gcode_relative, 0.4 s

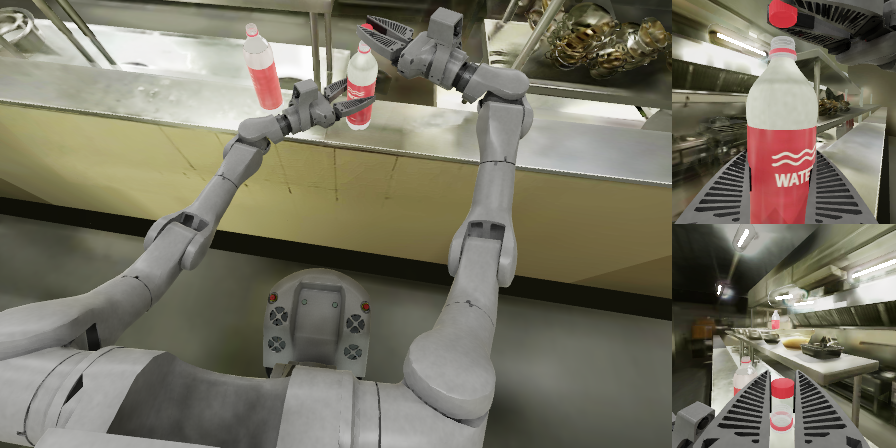R 621 -117 309, 54 84 1, 84 -54 1, 30. L 624 -121 132, 58 -82 1, -82 -58 1, 80. Base. Camera -55 -111 747, 39 4 -92, 10 -100 0

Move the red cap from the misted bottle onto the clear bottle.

T1 G91 G1 X0.4 Y-0.6 Z-1.0 A0.0 B0.0 C0.0 S19.0
T2 G91 G1 X0.9 Y1.3 Z2.5 A-0.2 B0.0 C0.2 S119.1
